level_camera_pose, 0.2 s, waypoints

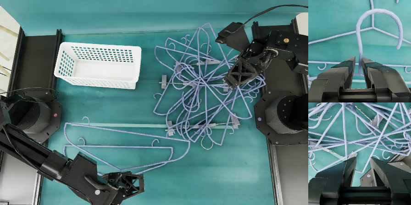R 261 611 244, 1 100 2, 78 -2 62, 17. L -111 667 -73, -3 100 2, -100 -3 -9, 4. Camera 799, -1 97 26, 100 1 0
R565653311501600502578498562017 L472667232497600502400497491004

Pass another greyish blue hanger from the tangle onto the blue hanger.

R569657318501600503584497554017 L467672225499600501401499486000
